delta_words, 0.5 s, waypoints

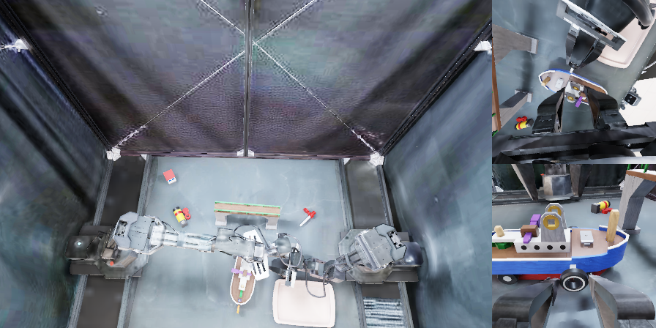R 100 1197 189, -93 30 20, 22 1 98, 31. L 53 1108 183, 17 98 4, 27 0 -96, 39. Camera 1251, 1 90 44, 100 -1 0

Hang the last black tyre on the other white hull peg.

R right 2 down 1 tipnear 1 tipright 4 close 31 L right 1 up 1 tipaway 0 close 1
